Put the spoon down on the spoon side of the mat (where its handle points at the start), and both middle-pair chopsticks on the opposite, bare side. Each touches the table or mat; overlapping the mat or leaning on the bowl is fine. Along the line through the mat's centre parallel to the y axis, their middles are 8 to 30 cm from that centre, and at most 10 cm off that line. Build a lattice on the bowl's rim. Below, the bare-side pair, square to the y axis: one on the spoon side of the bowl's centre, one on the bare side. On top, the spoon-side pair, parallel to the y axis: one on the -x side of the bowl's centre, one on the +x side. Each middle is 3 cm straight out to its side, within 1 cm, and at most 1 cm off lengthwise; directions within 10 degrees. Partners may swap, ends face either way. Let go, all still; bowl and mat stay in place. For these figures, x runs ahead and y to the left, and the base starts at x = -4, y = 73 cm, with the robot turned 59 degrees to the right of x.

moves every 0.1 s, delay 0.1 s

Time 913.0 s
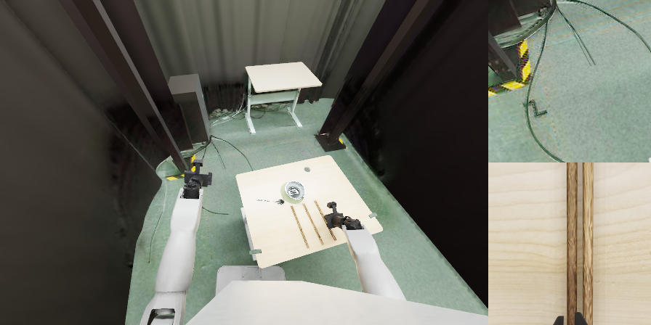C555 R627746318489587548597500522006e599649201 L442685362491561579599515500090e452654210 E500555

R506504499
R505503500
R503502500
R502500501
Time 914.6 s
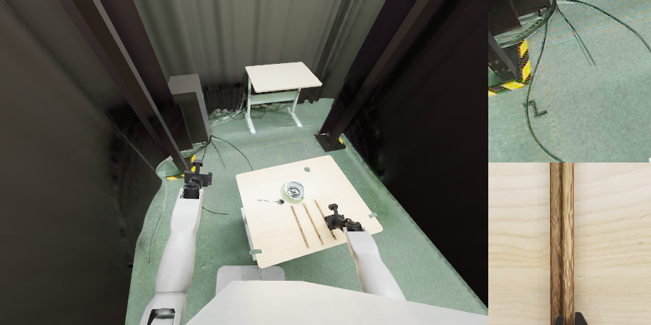C555 R630749319489586550598500521006e599650203 L442685362491561579599515500090e452654210 E500555

R499506497
R498505496499500499540
R498502498499500499540
R497502498499499501527
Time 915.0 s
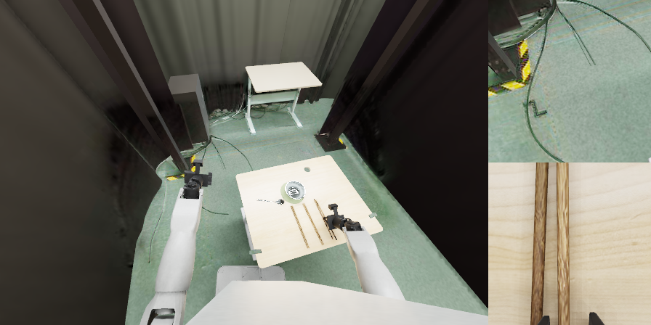C555 R631751319491586550598498520030e599650205 L442685362491561579599515500090e452654210 E500555

R496503497499499501508
R499502499
R499502499
R499502499
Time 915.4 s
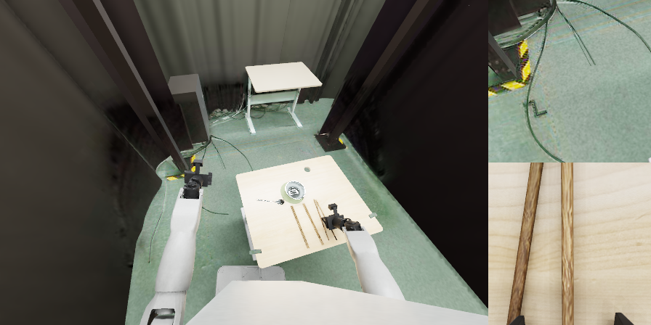C555 R630751319490586550598499521047e599650204 L442685362491561579599515500090e452654210 E500555

R499501499
R499498499
R499494500
R500485506500500500496
R503478513
R505474523502501500483
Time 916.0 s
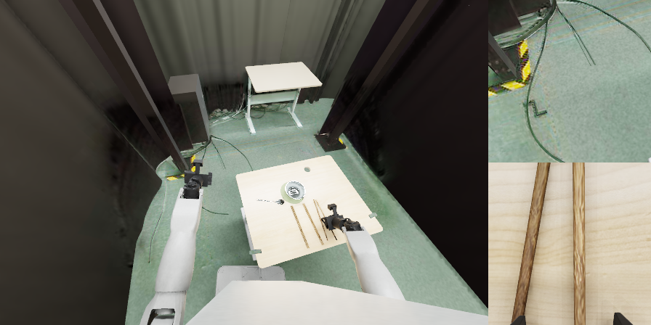C555 R629749318489587548598500521045e599650204 L442685362491561579599515500090e452654210 E500555

R506474528501501500486
R507477526501500499494
R508481522
R506489512
